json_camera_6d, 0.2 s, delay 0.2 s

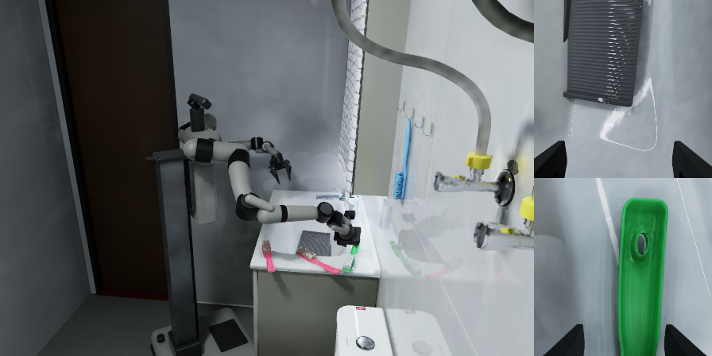R 345 274 1624, 32 62 72, 92 -2 -40, 41. L 86 11 1984, 29 94 -15, -92 32 24, 54. Base. Camera 851, 0 -94 -34
{"right": {"position": [0.345, 0.274, 1.624], "rotation": [0.233, -0.788, 0.570, 0.918, -0.016, -0.396], "gripper": 0.041}, "left": {"position": [0.086, 0.011, 1.984], "rotation": [-0.273, -0.069, -0.959, -0.916, 0.322, 0.238], "gripper": 0.054}, "base": [0.000, 0.000, 0.000]}

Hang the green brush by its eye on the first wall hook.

{"right": {"position": [0.355, 0.295, 1.632], "rotation": [0.241, -0.788, 0.566, 0.912, -0.015, -0.410], "gripper": 0.041}, "left": {"position": [0.086, 0.011, 1.985], "rotation": [-0.272, -0.068, -0.960, -0.916, 0.323, 0.237], "gripper": 0.055}, "base": [0.000, 0.000, 0.000]}
